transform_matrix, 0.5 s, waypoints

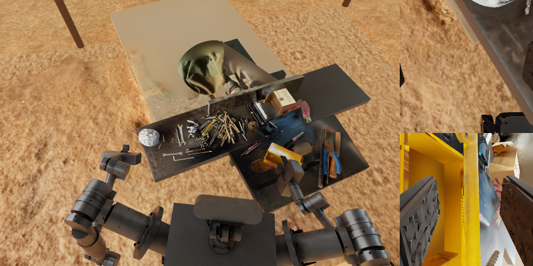R 417 -291 105, 89 13 -43, 45 -20 87, 37. L 365 447 119, 56 1 -83, 2 -100 0, 78. Camera -171 41 1240, 53 6 -85, 11 -99 0
right matrix: -0.023 0.448 0.894 0.417 0.971 -0.202 0.126 -0.291 0.237 0.871 -0.430 0.105; gripper: 0.037
left matrix: 0.826 0.016 0.564 0.365 0.015 -1.000 0.007 0.447 0.564 0.003 -0.826 0.119; gripper: 0.078

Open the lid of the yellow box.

right matrix: -0.025 0.444 0.896 0.441 0.971 -0.201 0.126 -0.299 0.236 0.873 -0.427 0.085; gripper: 0.036
left matrix: 0.826 0.016 0.564 0.365 0.015 -1.000 0.008 0.448 0.564 0.002 -0.826 0.119
